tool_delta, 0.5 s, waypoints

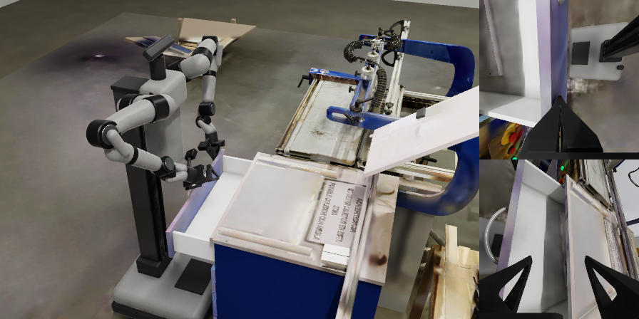R -124 1119 1488, 62 62 47, 78 -57 -27, 90. L -113 1231 1790, 13 92 -37, -91 26 31, 0. Camera 1166, 0 56 83, 100 0 0

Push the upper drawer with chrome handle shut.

R500501500499500500499 L501462506506500503500
